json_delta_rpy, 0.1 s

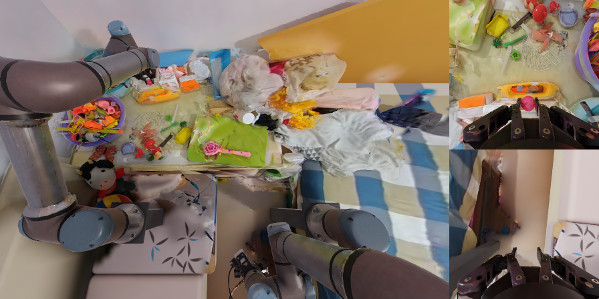R -186 -106 564, 0 0 -100, -9 100 0, 51. L 770 453 644, 0 1 -100, -15 99 1, 33. Camera 73 2 1429, 32 0 -95, 0 -100 0

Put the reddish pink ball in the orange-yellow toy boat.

{"left": {"grip": 0.10}}
